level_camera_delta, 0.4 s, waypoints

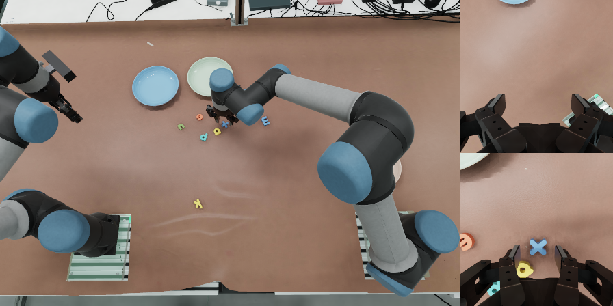R -39 1007 493, 0 100 0, 97 0 -24, 46. L -486 714 388, -2 100 0, 73 2 -68, 85. Camera 1046, -2 94 33, 100 2 0

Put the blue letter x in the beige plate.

R500518499500500500499 L500500500
